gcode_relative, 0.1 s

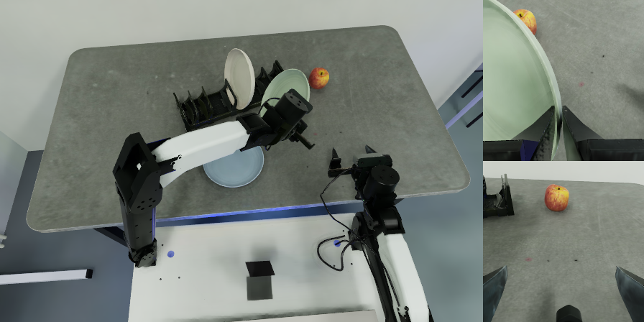R 237 -301 101, 96 1 -29, 2 -100 1, 94. L 299 -140 175, 58 -51 -64, -76 -63 -17, 6. Camera -157 38 831, 46 -2 -89, -7 -100 -1

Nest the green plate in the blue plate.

T2 G91 G1 X-10.1 Y10.0 Z-3.9 A2.3 B-0.4 C-2.0 S0.0
